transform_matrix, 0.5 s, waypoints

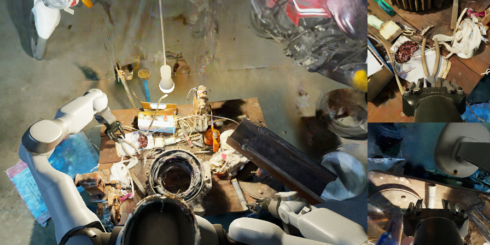R 162 -361 96, 22 22 -95, -32 94 14, 50. L 512 273 30, -23 -23 -95, -71 70 1, 39. Camera -2 -31 1217, 46 -2 -89, -2 -100 2
right matrix: -0.921 -0.324 0.218 0.162 -0.278 0.936 0.218 -0.361 -0.275 0.140 -0.951 0.096; gripper: 0.050
left matrix: -0.663 -0.712 -0.231 0.512 -0.675 0.702 -0.225 0.273 0.322 0.006 -0.947 0.030; gripper: 0.039

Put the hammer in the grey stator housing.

right matrix: -0.921 -0.323 0.218 0.172 -0.276 0.936 0.218 -0.353 -0.275 0.141 -0.951 0.062; gripper: 0.049
left matrix: -0.690 -0.685 -0.234 0.482 -0.655 0.728 -0.202 0.268 0.309 0.014 -0.951 0.092
